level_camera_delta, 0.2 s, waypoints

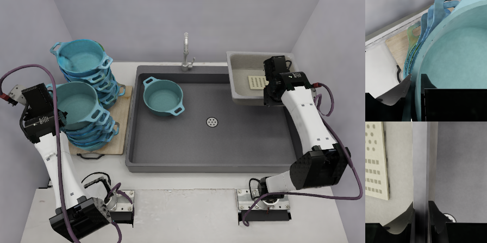R 343 733 524, 43 82 39, 1 42 -91, 13. L -432 700 400, -59 65 47, 49 -18 85, 10. Camera 975, 1 87 50, 100 -2 0

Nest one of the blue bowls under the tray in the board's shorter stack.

R500500500500500500487 L500501500500500501523
